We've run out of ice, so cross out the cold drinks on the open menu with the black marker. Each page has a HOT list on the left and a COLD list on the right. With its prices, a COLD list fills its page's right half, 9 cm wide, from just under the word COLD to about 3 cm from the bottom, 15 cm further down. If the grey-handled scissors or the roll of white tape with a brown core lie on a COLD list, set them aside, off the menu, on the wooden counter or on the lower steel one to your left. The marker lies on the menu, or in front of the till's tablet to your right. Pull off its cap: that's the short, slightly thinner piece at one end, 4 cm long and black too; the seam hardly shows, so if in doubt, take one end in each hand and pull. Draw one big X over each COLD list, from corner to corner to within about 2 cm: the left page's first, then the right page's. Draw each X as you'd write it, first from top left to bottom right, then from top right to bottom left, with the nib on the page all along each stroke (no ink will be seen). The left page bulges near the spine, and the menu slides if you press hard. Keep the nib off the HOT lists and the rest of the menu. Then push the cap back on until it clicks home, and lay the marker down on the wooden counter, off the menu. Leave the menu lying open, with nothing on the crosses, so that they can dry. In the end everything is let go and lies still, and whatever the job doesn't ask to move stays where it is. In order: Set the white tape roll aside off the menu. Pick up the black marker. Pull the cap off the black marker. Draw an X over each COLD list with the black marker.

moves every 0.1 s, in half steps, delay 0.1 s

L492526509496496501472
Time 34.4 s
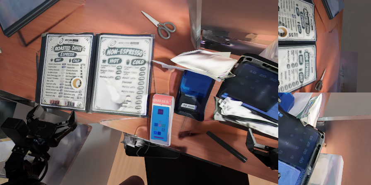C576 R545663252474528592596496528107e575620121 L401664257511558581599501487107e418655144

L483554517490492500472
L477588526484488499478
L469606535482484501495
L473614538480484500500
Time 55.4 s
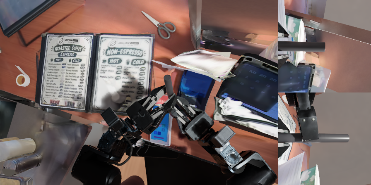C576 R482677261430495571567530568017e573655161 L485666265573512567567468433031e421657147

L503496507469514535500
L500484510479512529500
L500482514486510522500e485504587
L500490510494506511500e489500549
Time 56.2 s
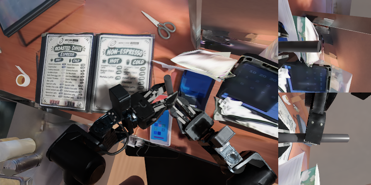C576 R482677261430495571567530568017e573655161 L485666266573543553567470432031e416659167

L500500500500500500469
L500500500500500500481
L498500500500498500483
L498500500500498500483
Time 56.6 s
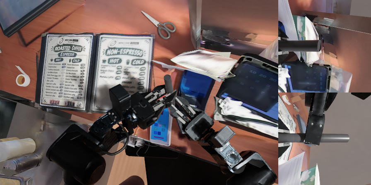C576 R482677261430495571567530568017e573655161 L485666266573543553567470432018e416659167

L500500500500500500483
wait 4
L499490506
L500480510
L499462518
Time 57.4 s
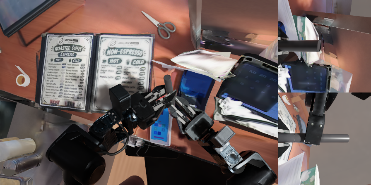C576 R482676261430495571567530568017e573655161 L485665266573544553567470432018e416659168

L499446526
R500506498 L490424525506496499490
L477424514504494501490
L439432489508488503490e483494507
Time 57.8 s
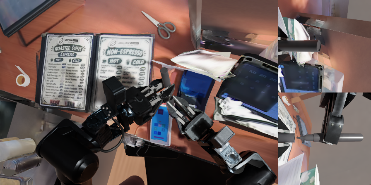C576 R482676261430495571567530568017e573655161 L484656269572544554568470433018e419659175

L403440473511482506490e459490468
L376488501508478510490
L376518535509478508490
L380544550505480509490
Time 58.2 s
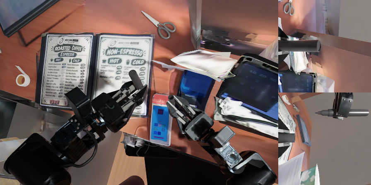C576 R482677261430495572567530568017e573655161 L466647269564542565576477440018e412657171

L387552553503480509490
L389552554503480507490
L387552551505482505490e465478478
L384556547505482507490e471482481
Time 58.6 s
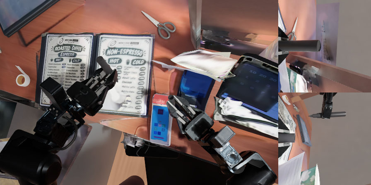C576 R482677261430495572567530568017e573655161 L443655281552541575585484450018e403653165

L383560542503482507490
L386558539503482507490
L384558538505480507490
L382558534505480505490
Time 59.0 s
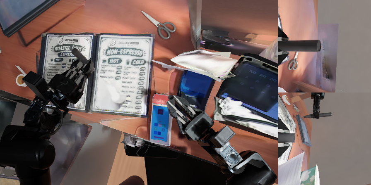C576 R482677261430495572567530568017e573655161 L419665290540539583591490461018e399650163

L383560532505482505490
L381558532505482507490
L383558532505480505490
L389558531505482505490
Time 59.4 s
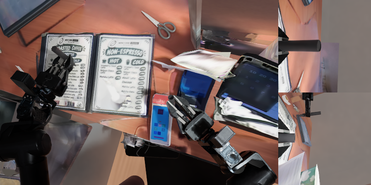C576 R482677261430495572567530568017e573655161 L395677297527537589596496473018e399650165

L396560528505484505490
L427562520504488503490e515508543
L459566513502492500490e520510538
L486560508
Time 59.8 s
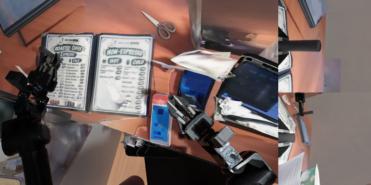C576 R482677261430495572567530568017e573655161 L377689301517535592598501482018e400651173

L497554504
L504530503
L502510500
hold
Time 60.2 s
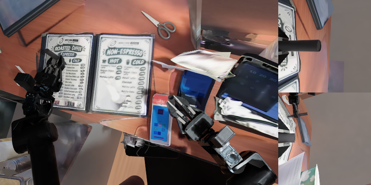C576 R482677261430495572567530568017e573655161 L376698302516535592599500483018e402652177

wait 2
L502502500
L502506500
L502508500
L502508500
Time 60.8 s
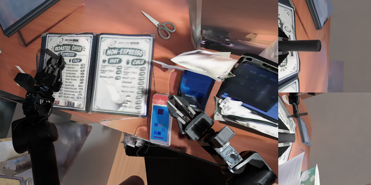C576 R482677261430495572567530568017e573655161 L376698302516534593599500483018e402652177

L502508502
L502510502
L502510500
L502508500
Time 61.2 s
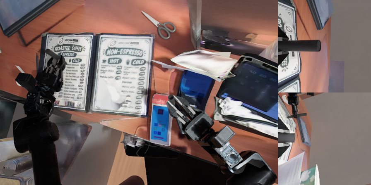C576 R482677261430495572567530568017e573655161 L376699302516534593599500483018e403652178

L504508501
L504508501
L502510500
L502512498
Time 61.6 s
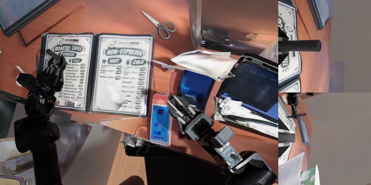C576 R482677261430495572567530568017e573655161 L376700302516534593599500483018e403652178

L500500500
L500500500500500500490
hold
hold
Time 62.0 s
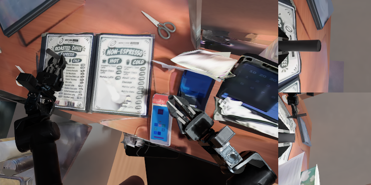C576 R482677261430495572567530568017e573655161 L376700303516534593599500483018e403652179

L502504498
L507510497496500499490
L508512489
L511510482
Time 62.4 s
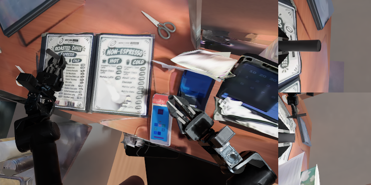C576 R482677261430495572567530568017e573655161 L376700303515534593599500483018e403653178

L515510470
L517512460
L518512454
L519512452
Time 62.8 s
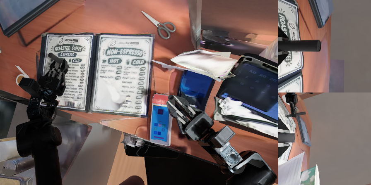C576 R482677261430495572567530568017e573655161 L378700298516534593599501483018e404653172

L519512451
L519512451
L519512451
L521512451
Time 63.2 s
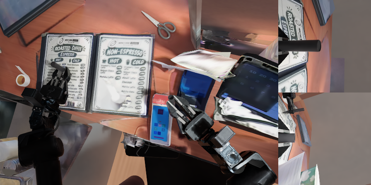C576 R482677261430495572567530568017e573655161 L382699290516533593599501483018e405654163

L521514451
L521516451
L519516451
L521516451
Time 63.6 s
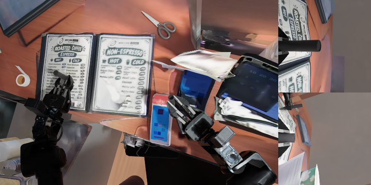C576 R482677261430495572567530568017e573655161 L385699282515533593599501483018e407653155

L521518449
L521522449
L517520452
L516520454
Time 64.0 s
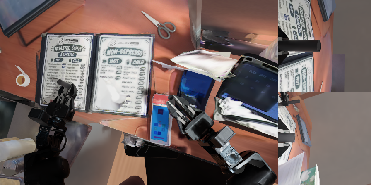C576 R482677261430495572567530568017e573655161 L389699274516533593599501483018e409652147

L513520462
L509518469
L506504479
L502492486
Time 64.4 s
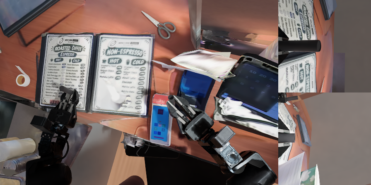C576 R482677261430495572567530568017e573655161 L391699269516533593599501483018e410651142

L499470492
L496450497e501492484
L496464499e502496490
L498490500
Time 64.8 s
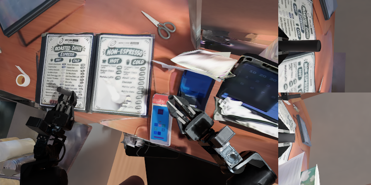C576 R482677261430495572567530568017e573655161 L391693268516535592599500483018e410650139

L500508498
L498508498
L500500500
L500500500
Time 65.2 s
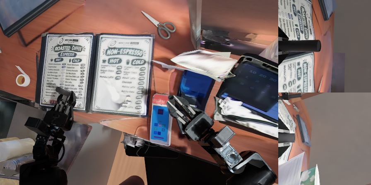C576 R482677261430495572567530568017e573655161 L391693268516535592599500483018e410650139

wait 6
L502500525
L504500547
L509496587
L511494614
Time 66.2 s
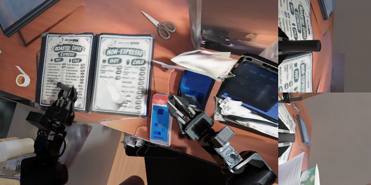C576 R482677261430495572567530568017e573655161 L392694274515535592599499484018e410652145

L512490628
L510490628
L508506591
L507522554
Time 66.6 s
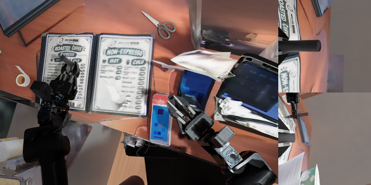C576 R482677261430495572567530568017e573655161 L393694296515535592599500483018e408655164

L502530521
L503520509
L501508504
hold
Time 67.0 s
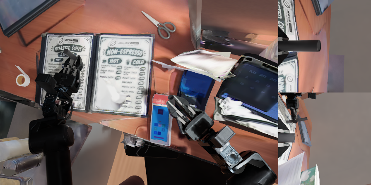C576 R482677261430495572567530568017e573655161 L394698301515535592599500484018e409656170

hold
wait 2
L497504491500502500490
L493504484
L481506472
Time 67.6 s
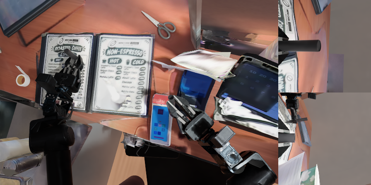C576 R482677261430495572567530568017e573655161 L394698301517534592598500482018e409656170

L472506465
L471506458
L471508456
L471508456
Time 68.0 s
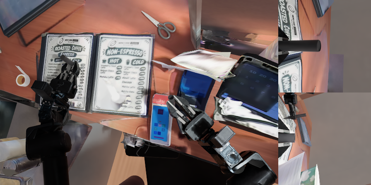C576 R482677261430495572567530568017e573655161 L391698295517534593598500482018e408655166

L469508456
L469510454
L469512454
L471512454
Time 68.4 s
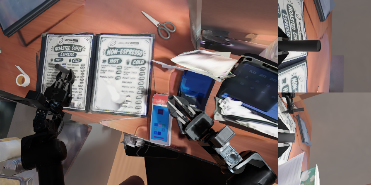C576 R482677261430495572567530568017e573655161 L385698288517533593598500482018e406654160

L473512457
L473512457
L471514456
L471514454
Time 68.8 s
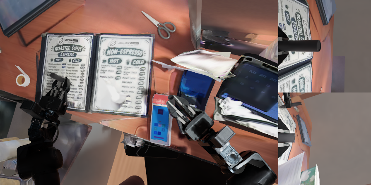C576 R482677261430495572567530568017e573655161 L381699280517533593598500482018e405653155

L471518454
L473518457
L475518459
L480518466
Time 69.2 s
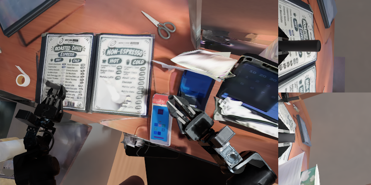C576 R482677261430495572567530568017e573655161 L376700273517533593598500482018e405651151

L484518473
L489506480
L493492484
L497470491
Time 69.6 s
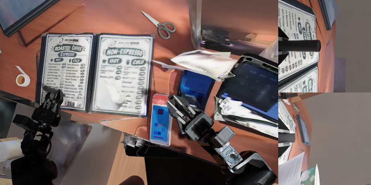C576 R482677261430495572567530568017e573655161 L374700270517534593598500482018e404650149

L496448497
L496458499
L496486499e505502495
L498504498e508504499
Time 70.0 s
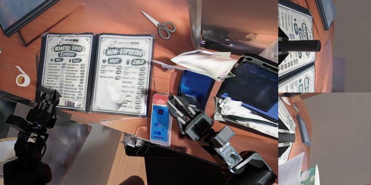C576 R482677261430495572567530568017e573655161 L374694269517535592598500482018e403649145

hold
L500500500
L500500500
hold
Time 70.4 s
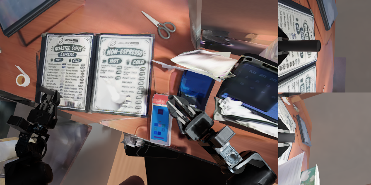C576 R482677261430495572567530568017e573655161 L374695269517535592598500482018e404649145

hold
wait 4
L522496512
L545494522
L581492539
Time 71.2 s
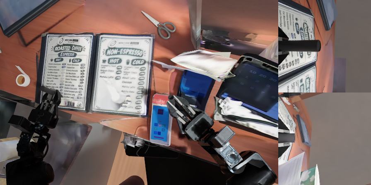C576 R482677261430495572567530568017e573655161 L376695270516535592599500483018e405650146

L599490548
L614490555
L614492555
L616496555
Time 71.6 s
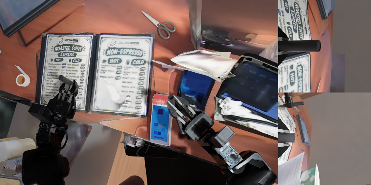C576 R482677261430495572567530568017e573655161 L392694278515535592599501484018e409653147

L616498555
L616504555
L614506555
L612508554
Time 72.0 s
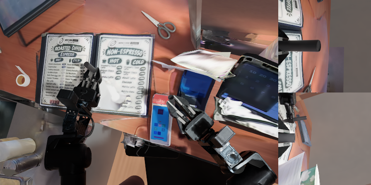C576 R482677261430495572567530568017e573655161 L417695290515535592599501483018e417658155

L609512552
L573524535e505506540
L539536519e487500528
L509534506
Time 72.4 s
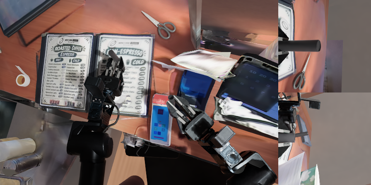C576 R482677261430495572567530568017e573655161 L435699298516534593599500483018e423661163

L506522501
L498510500
L500506500e487496502
Le487496502
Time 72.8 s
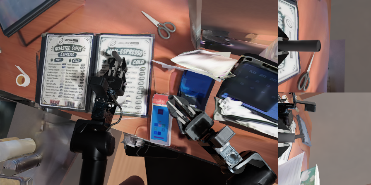C576 R482677261430495572567530568017e573655161 L436703298516535592599500483018e422660165

hold
hold
L496506499
L499510492
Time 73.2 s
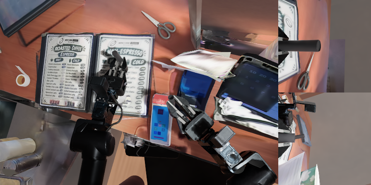C576 R482677261430495572567530568017e573655161 L436703299516534592598500483018e421660165

L505510483
L512510468e480492476
L515510458e477490468
L520512453
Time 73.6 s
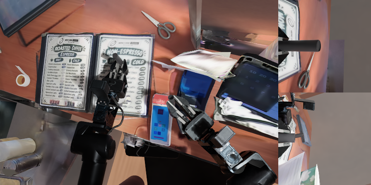C576 R482677261430495572567530568017e573655161 L437703296516533593599500483018e419660162

L523512451
L521514449
L521514449
L521514449
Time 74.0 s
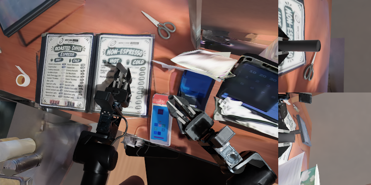C576 R482677261430495572567530568017e573655161 L440703289516533593599500483018e418658156

L522516447
L522514447e490486464
L522516447e490486466
L522520447
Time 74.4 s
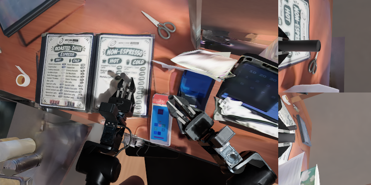C576 R482677261430495572567530568017e573655161 L444703279516533593599500483018e418656148

L522520447
L522520445
L524520443
L522518447494500499490
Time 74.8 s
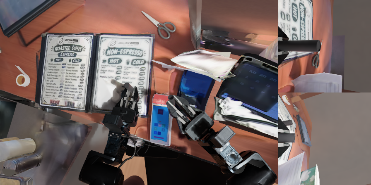C576 R482677261430495572567530568017e573655161 L447703272516532593599500483018e418655143

L519518451494500499490
L515518460494502499490
L514518466494502501490
L508506477
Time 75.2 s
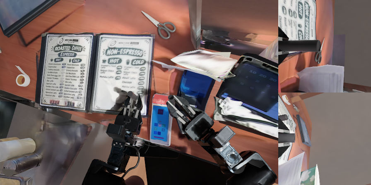C576 R482677261430495572567530568017e573655161 L450703265516532593599500483018e418652137

L505494483
L502470490
L499452496
L498464500
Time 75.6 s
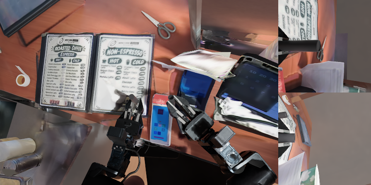C576 R482677261430495572567530568017e573655161 L451700262516535592598500483018e417651135

L498492498
L498508498
L498510498
L500500500
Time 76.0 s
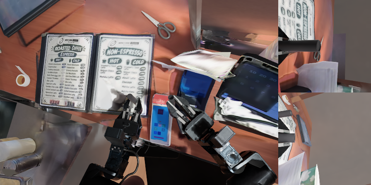C576 R482677261430495572567530568017e573655161 L451697262516535592599500483018e416650134

L500500500
hold
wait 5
L502500525
L504500549
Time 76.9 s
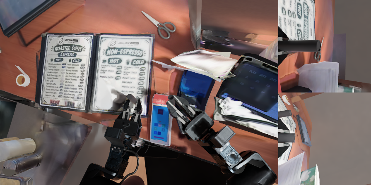C576 R482677261430495572567530568017e573655161 L451698263516535592599500483018e417651136

L508496591
L510494617
L511488632
L511488634
